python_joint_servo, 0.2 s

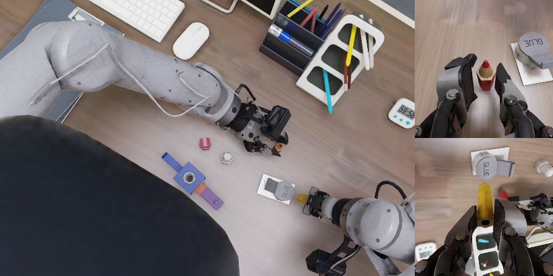R joints 46 -34 -68 -118 -140 -16 -34, 319 -226 157, 2 31 -95, -21 93 30, 19. L joints 8 -87 52 -58 12 -18 35, 400 -113 68, 4 -91 -42, -100 -4 0, 21. Camera 194 -44 967, 15 9 -98, 54 -84 0
right.servo_j([0.802, -0.589, -1.179, -2.065, -2.447, -0.283, -0.596])
right.gripper.move(0.019)
left.servo_j([0.134, -1.519, 0.911, -1.007, 0.206, -0.317, 0.606])
left.gripper.move(0.021)

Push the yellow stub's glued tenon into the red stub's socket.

right.gripper.move(0.000)
left.servo_j([0.070, -1.439, 0.846, -1.134, 0.238, -0.301, 0.548])
left.gripper.move(0.000)
